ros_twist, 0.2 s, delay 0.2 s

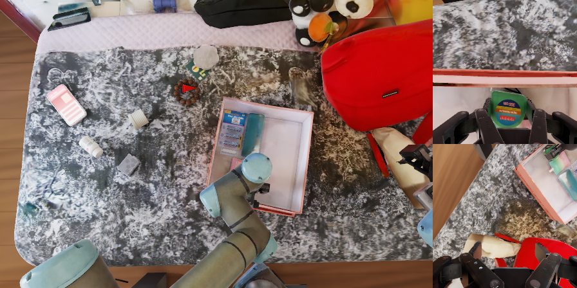R 396 -500 397, 9 -11 -99, 79 61 0, 88. L 396 -136 45, -10 2 -99, 20 98 -1, 58. Camera 328 -37 1097, 21 0 -98, -2 -100 0

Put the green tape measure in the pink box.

right_twist: {linear: {x: 0.000, y: 0.000, z: 0.000}, angular: {x: 0.00, y: 0.00, z: 0.00}}
right_gripper: {position: 0.087}
left_twist: {linear: {x: -0.004, y: 0.000, z: -0.034}, angular: {x: 0.00, y: 0.00, z: 0.00}}
left_gripper: {position: 0.018}
